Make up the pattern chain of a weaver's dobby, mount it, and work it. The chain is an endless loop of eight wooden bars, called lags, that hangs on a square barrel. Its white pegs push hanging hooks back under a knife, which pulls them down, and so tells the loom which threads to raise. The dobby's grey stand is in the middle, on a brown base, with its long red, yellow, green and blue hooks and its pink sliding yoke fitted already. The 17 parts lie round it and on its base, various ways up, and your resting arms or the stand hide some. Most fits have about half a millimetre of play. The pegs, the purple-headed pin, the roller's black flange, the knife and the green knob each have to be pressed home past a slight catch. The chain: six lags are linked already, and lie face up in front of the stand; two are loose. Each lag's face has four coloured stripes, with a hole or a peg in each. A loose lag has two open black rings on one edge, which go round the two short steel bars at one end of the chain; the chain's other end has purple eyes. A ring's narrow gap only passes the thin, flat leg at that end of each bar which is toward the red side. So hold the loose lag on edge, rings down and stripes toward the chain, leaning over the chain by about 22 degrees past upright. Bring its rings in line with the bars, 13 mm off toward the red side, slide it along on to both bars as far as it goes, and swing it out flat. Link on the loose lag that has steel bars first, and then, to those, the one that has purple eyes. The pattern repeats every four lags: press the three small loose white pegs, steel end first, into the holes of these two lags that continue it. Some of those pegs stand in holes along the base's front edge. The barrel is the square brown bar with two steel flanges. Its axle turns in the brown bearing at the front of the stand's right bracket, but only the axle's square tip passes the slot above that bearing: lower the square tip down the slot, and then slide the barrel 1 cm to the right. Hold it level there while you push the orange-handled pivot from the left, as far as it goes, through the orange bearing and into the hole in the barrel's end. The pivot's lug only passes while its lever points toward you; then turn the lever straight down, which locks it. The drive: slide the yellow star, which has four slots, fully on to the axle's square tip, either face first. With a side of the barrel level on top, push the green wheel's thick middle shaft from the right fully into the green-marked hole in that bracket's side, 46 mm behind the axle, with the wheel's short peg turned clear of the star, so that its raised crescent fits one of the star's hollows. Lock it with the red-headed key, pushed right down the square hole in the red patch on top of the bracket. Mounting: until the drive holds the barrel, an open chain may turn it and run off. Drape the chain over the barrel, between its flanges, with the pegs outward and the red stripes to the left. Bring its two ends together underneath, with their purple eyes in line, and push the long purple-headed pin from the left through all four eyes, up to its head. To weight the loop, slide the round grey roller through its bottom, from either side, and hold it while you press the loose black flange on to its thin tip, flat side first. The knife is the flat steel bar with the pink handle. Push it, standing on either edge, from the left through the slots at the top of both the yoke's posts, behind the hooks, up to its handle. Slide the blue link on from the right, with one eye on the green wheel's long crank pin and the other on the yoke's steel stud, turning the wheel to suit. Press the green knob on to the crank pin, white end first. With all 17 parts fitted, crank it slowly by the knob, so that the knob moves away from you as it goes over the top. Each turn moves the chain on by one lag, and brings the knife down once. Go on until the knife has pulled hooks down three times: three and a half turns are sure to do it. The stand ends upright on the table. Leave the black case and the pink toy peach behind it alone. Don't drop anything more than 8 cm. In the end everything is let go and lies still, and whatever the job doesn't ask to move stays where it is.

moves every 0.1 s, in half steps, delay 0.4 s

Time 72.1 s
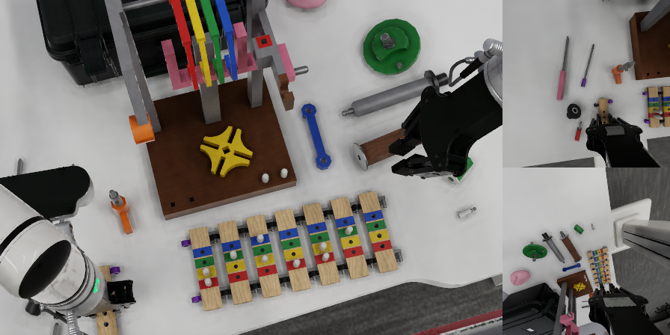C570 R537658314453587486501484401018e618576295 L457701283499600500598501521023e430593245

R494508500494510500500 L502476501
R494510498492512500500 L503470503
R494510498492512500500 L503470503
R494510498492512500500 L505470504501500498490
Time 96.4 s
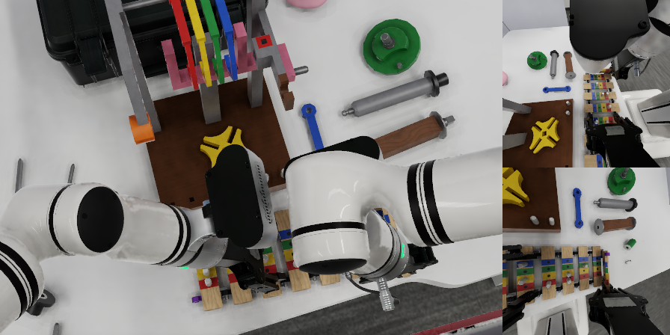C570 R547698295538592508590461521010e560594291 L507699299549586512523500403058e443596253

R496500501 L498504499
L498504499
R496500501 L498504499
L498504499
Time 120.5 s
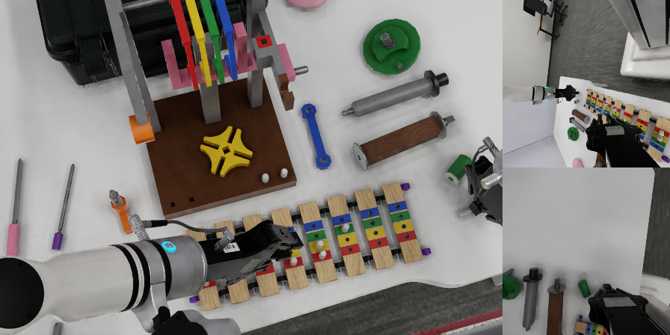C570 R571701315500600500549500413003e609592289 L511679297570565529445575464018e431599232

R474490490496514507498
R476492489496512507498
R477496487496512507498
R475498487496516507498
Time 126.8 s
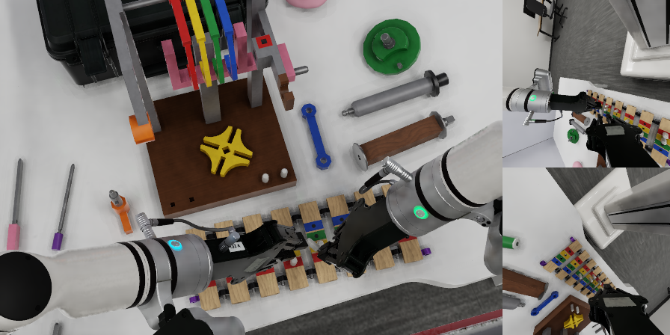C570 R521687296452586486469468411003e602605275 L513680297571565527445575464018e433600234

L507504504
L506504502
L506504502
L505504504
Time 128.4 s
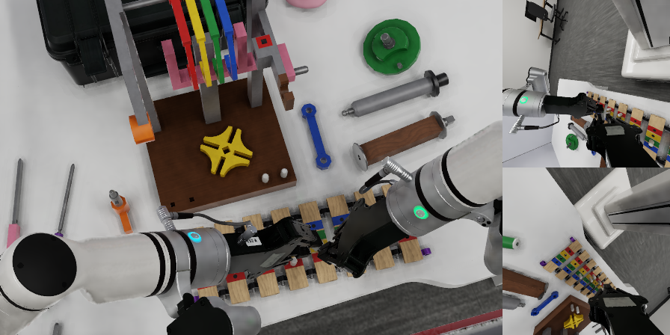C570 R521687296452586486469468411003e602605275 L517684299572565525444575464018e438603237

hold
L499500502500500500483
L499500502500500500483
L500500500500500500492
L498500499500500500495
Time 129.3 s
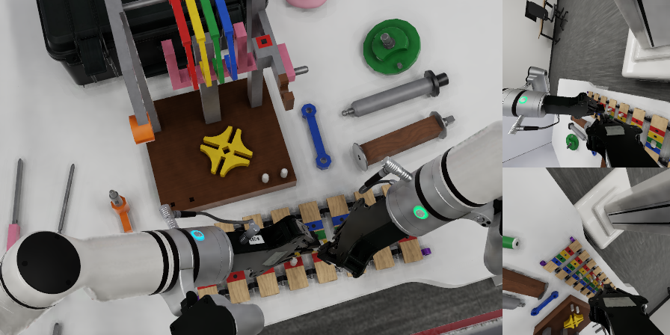C570 R521687296452586486469468411003e602605275 L518685299572565525445575465007e439603238

hold
hold
R500500500500500500514
R500500500500500500510
R500500500500500500507
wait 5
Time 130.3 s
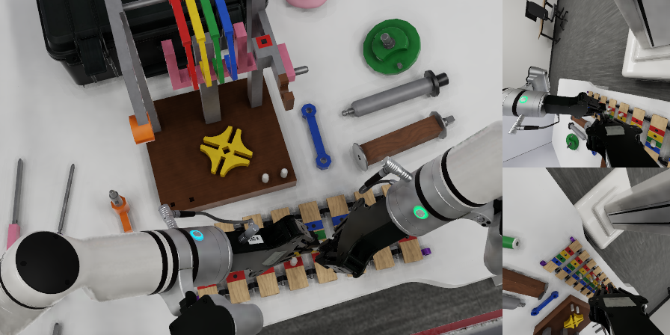C570 R521687296452586486469468411012e602605275 L518685300572565525445575465007e439603238

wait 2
R510482503
R521462506
R528452510
R530452511
R519472507
R507490504
R502498499
hold
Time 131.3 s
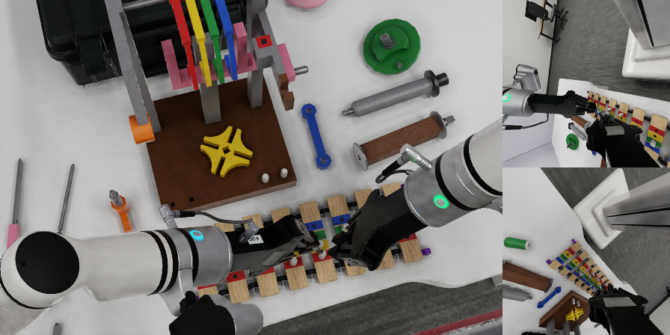C570 R525679297451586486469468411012e606603276 L518685300572565525445575465007e439603238

hold
hold
hold
R503502503506490500488
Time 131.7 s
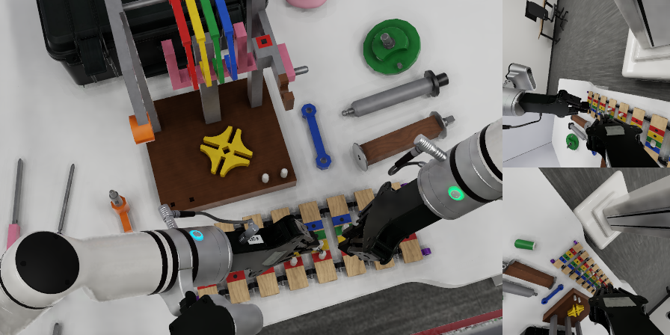C570 R526677297452586486468468411012e608602276 L518685300572565525445575465007e439603238

R509506505513478499488
R512506510519472499495
R515506513521470500500
R515506513521468498500
R515508513521468498500
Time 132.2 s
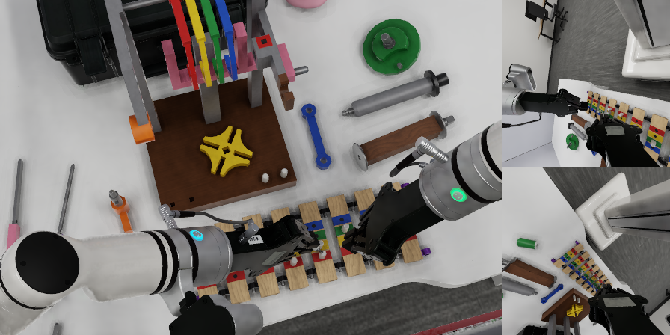C570 R527677297452587486473471408003e608602276 L518685300572565525445575465007e439603238

R513506512521466498500
R515508513519466497500
R515506513519466497500 L508502502507506504495
R515506513519466497500 L513502504516514509495
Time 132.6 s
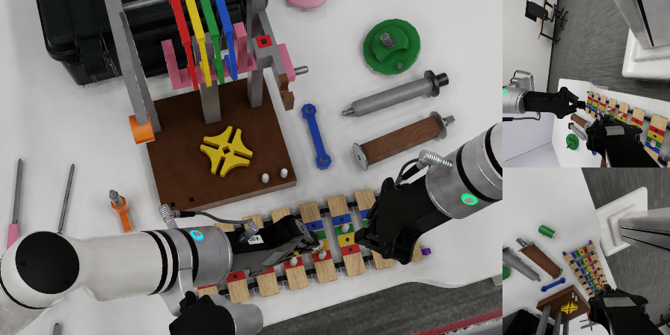C570 R530679299456589488494484401000e610600278 L518685300572565525445575465007e439603238

R515506513519466497500e503496505 L521500508526522511495
R513506512519466497500e501496504 L523500508530524511495
R514508510518466497500 L523502508528522510495
R514508510518466497500 L523502508528522512495
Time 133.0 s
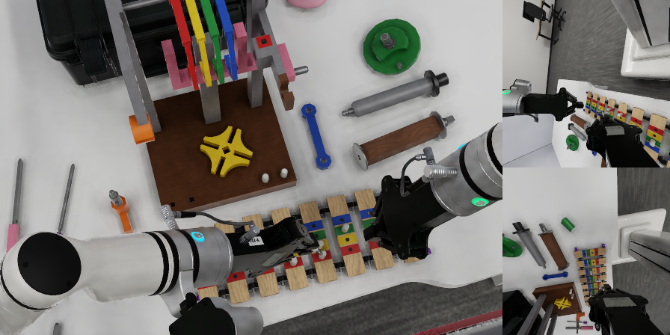C570 R534680300460591490519498402000e611598280 L518685299571566525442575468007e439603238

R515506515518466497500 L523502508528524512495
R515506513518466497500 L524500509528524512495
R515506513518466497500 L523502508528522512495
R515506513518464497500 L523500508530524513495
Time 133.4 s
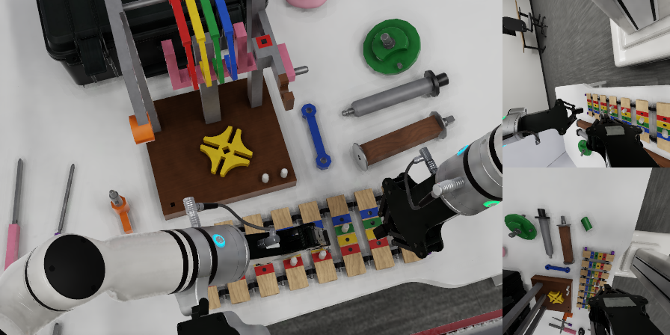C570 R537682302464593493543509410000e612596282 L521686301570567526432573494007e441604239

R515506513516464496500 L524500509528524512495
R515506513516464496500 L524500509528524512495
R515506513514464494500 L524502509528524512495
R515506515514464494500 L523502508527524514495
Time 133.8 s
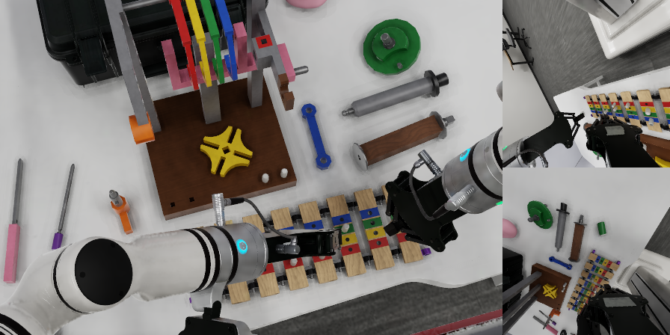C570 R540684303468595495564518426000e613594284 L525687302568568528427565520007e443604240

R513506514516464494500e498498506 L523502508527524514495
R515506513516466494500e499498502 L523500508527526514495
R514508508512466495500 L523502508526524511495
R514508510512464495500 L522502510527524514495
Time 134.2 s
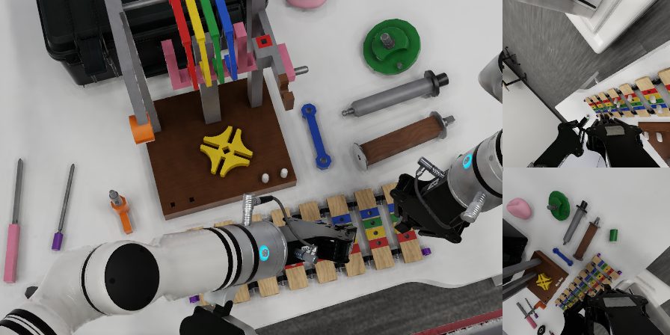C570 R543685305472596497582522447000e613592286 L529687303567568529427552545007e446604242

R515506515512464493500 L523502508525522513495e509490526
R515506513512464493500 L523500508527524514495e509488527
R507502510507478496500 L515500506516516509495
R507502510507482496500 L513500506514514508495
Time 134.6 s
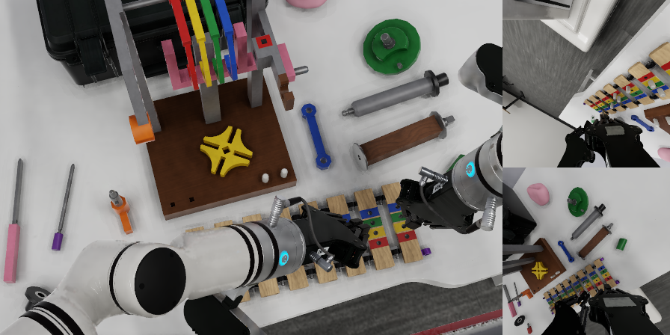C570 R547687307477597500593522472000e613591288 L533688305565569530433534566007e448604245

R508504508507476496500 L515500504516516509495
R508504508507476496500 L515500504517516507495
R507502510507478496500 L513502506515514506495
R507504510507478496500 L513504506513510506495
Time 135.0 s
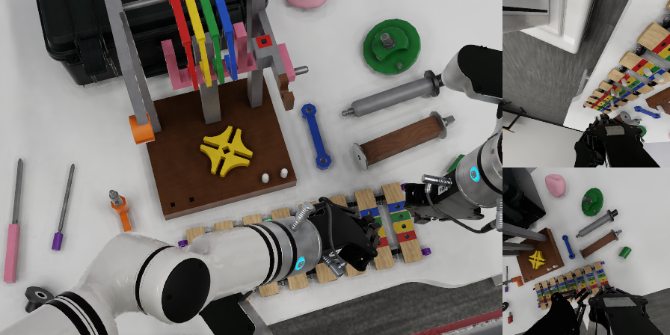C570 R549688308480598502598520493000e612589290 L536689306564570532441518579007e450602248

R507504510507478496500e500500500 L513502504513510506495
R506502508507484498500e501502498 L512502503509508505495e509494513
R503502503502492499500 L507502504504504501495e507494512
R502502501502494501500 L505504504
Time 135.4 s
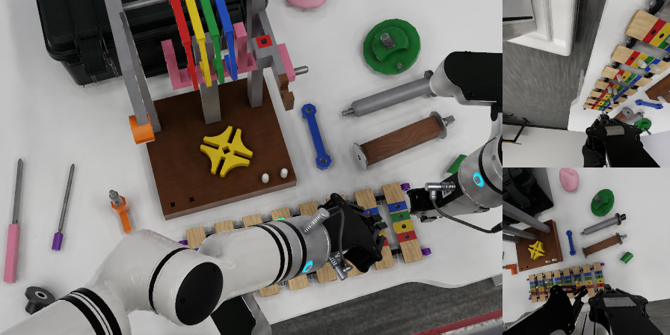C570 R551689309483598503598517511000e612587292 L538690306563571532449506586007e451602250

R501500504502494501500 L504506501
L504504501
R499500502501496498500 L504504501
R499500504 L504504501
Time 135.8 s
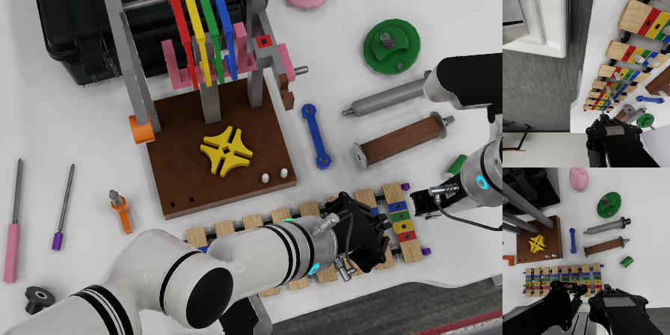C570 R552690310484599505597515521000e612587292 L539691307563571533453501588007e453602252

R499500502502496499500 L504504501
R499500502502494499500 L503504503
R499500502 L504506501
R499500502502496501500 L504506499500500500495
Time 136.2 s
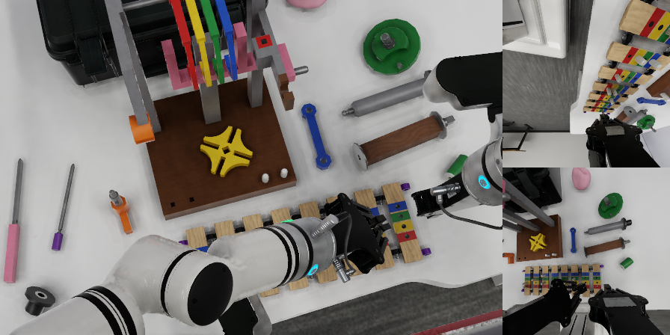C570 R553690310485599505596514523000e612587292 L539692307563571533453501588007e454602251

R499502502502496501500 L502504499
R501502502502494499500 L502504501
L504506501
L504504499
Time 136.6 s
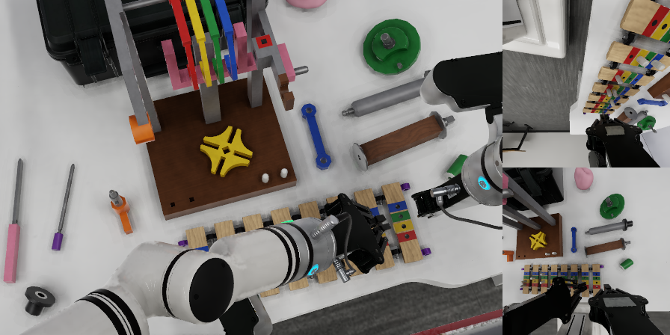C570 R553690310485599505596513526000e612587292 L539693307563571533453500588007e455603250

R499498504
hold
hold
hold
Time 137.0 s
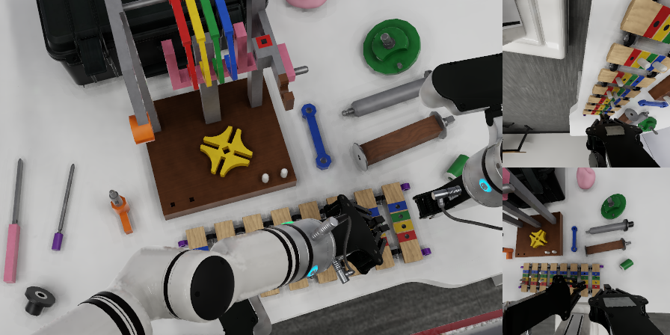C570 R553690310485599506595512528000e612587292 L539694307562571533453500588007e456604250

hold
L499500502
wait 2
L501504498
L501506498
L501506498
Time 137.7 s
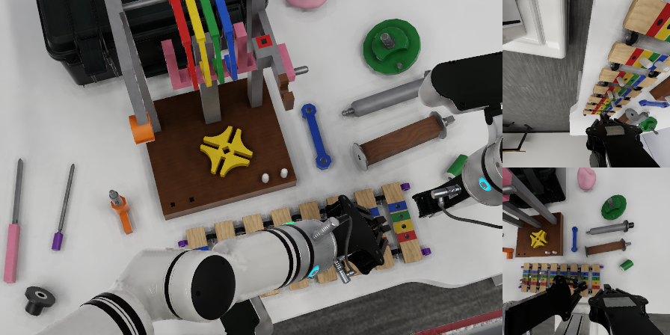C570 R553690311485599506595512529000e612587292 L539694307563570533453500588007e457604249

L500506500
L500504500
L501502498e500494508
Le497494510
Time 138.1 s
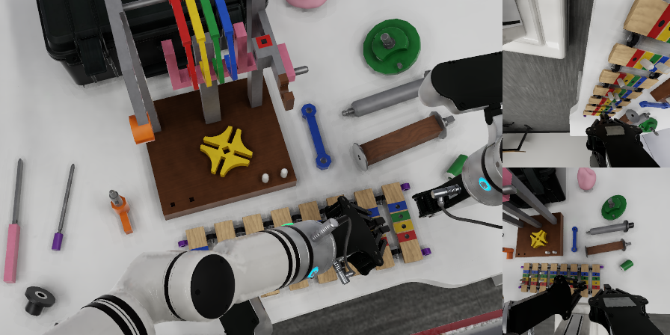C570 R553690311485599506595512529000e612587292 L539695307563571533453500588007e457604249

L495502505
L496502505
L499502504
hold
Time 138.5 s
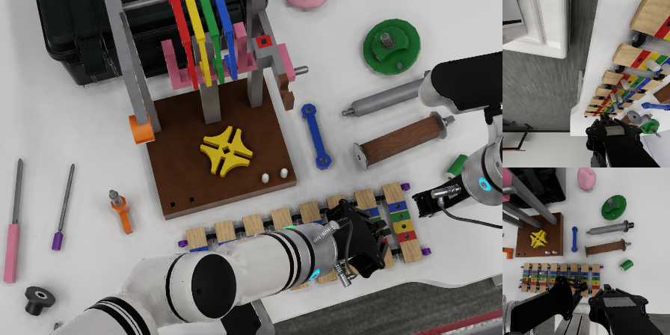C570 R553690311485599506595512529000e612587292 L540696306563570533453501588007e458605249

L500502500
L501504498
L501504496
L499502498e498496508
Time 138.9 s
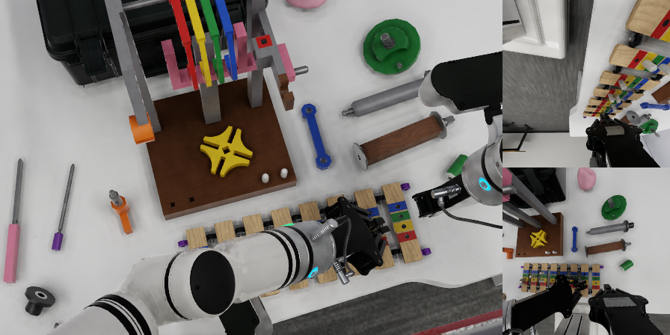C570 R553690311485599506595512529000e612587292 L540696307563570533453500588007e458605249

L498502501e497494510
L495502505
L496502505
hold
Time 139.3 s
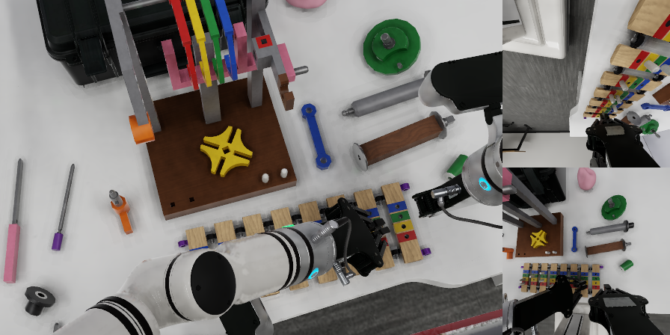C570 R553690311485599506595512529000e612587292 L540696307563570533453501588007e459605249

L501502502
L500504500
L500504500
L498506499
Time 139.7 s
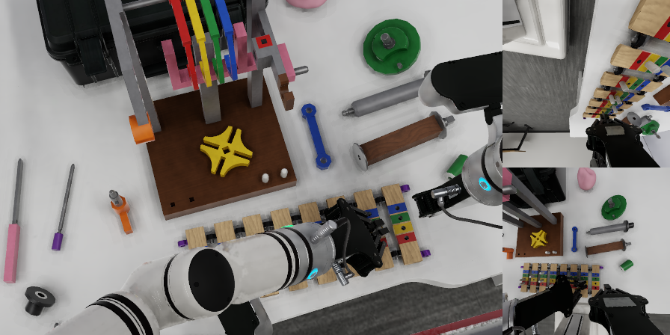C570 R553690311485599506595512529000e612587292 L540697307563570533453501588007e459604250

L498506499
L498506499
L498504499
hold
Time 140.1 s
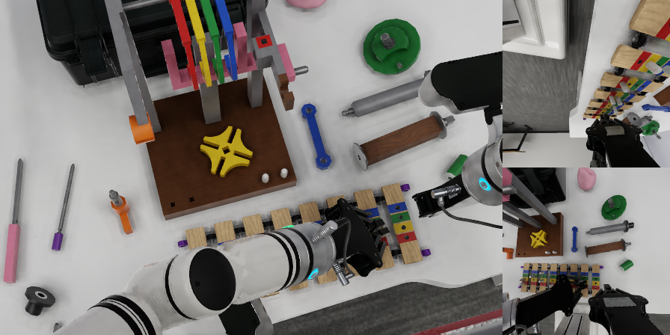C570 R553690311485599506595512529000e612587292 L540697307563570533453500588007e459605249

hold
hold
hold
hold
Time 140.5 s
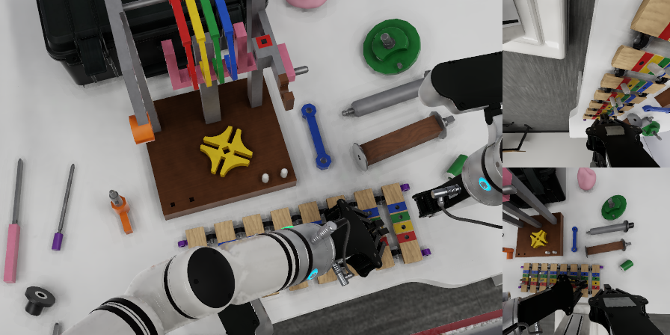C570 R553690311485599506595512529000e612587292 L540698307563570533453500588007e460605248

hold
hold
hold
L498502499
L500500500
L500500500500500500514
L501500498502502501506
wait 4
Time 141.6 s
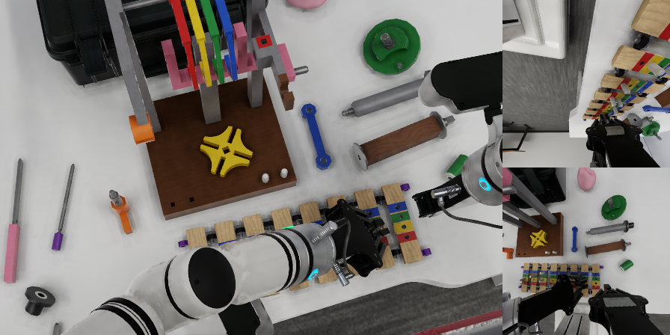C570 R553690311485599506595512529000e612587292 L540698307563570533453500588011e460605248

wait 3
L485486494
L472472488
L462466487
L465462486
L477478492
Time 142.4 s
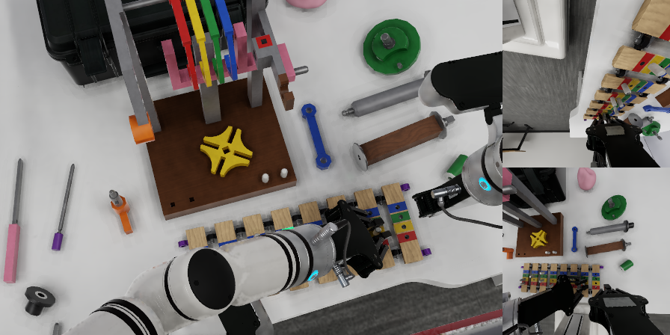C570 R553690311485599506595512529000e612587292 L540697306563570533453501588013e459604249

L489492501
hold
Le498506493
Le496506491
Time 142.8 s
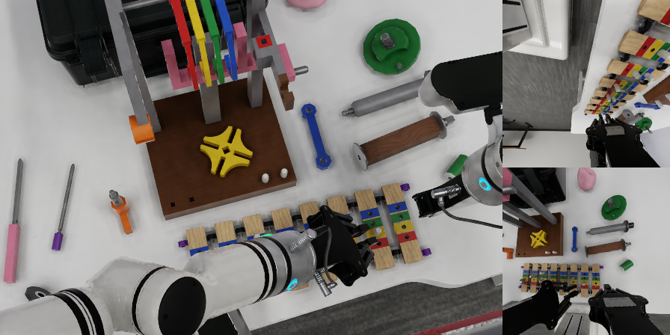C570 R553690311485599506595512529000e612587292 L534691303563570533453501588013e448597255

Le496506491
Le496506491
Le496506491
Le496506491
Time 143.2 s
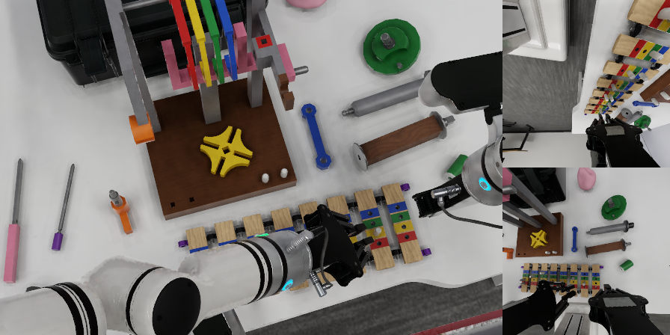C570 R553690311485599506595512529000e612587292 L533691303563570533454499589013e447595257

Le496506491
Le496506491
Le496506491
Le496506491
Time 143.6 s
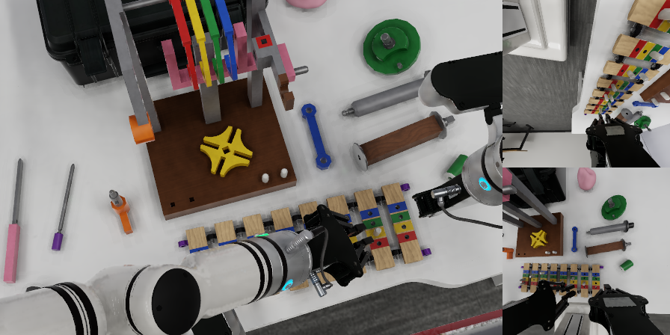C570 R553690311485599506595512529000e612587292 L533691303563570533454500589013e447595257

Le496506491
Le496506491
Le496506491
Le496506491
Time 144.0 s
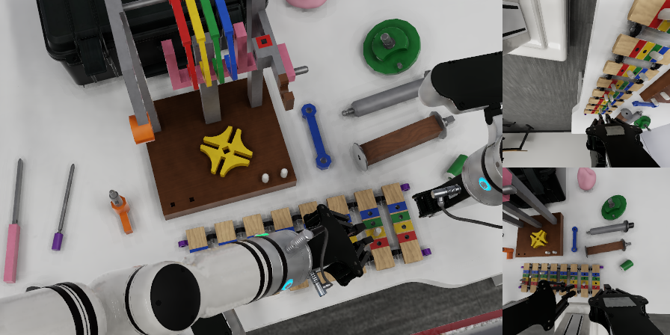C570 R553690311485599506595512529000e612587292 L533691303563570533454500589013e447595257

Le496506491
Le496506491
Le496506491
Le496506491
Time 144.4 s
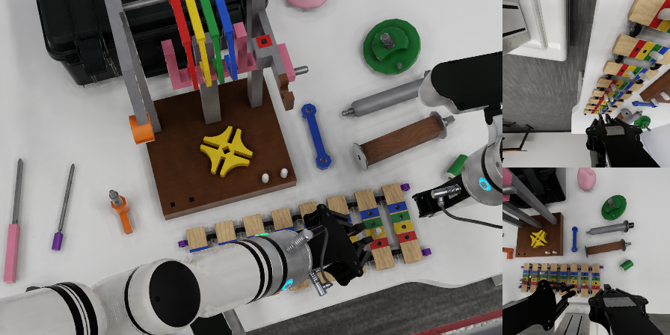C570 R553690311485599506595512529000e612587292 L533691303563570533454500589013e447595257

Le496506491
Le496506491
Le496506491
Le496506491
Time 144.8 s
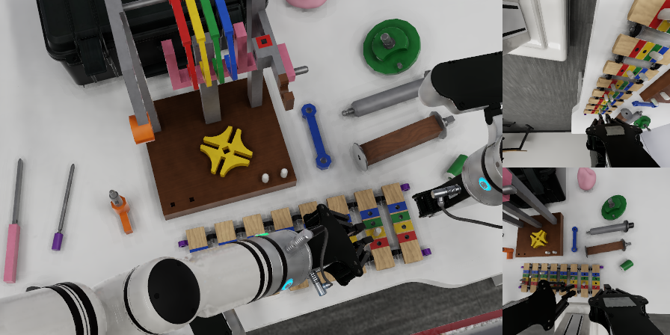C570 R553690311485599506595512529000e612587292 L533691303563570533454500589013e447595257

Le496506491
Le496506491
Le496506491
Le496506491
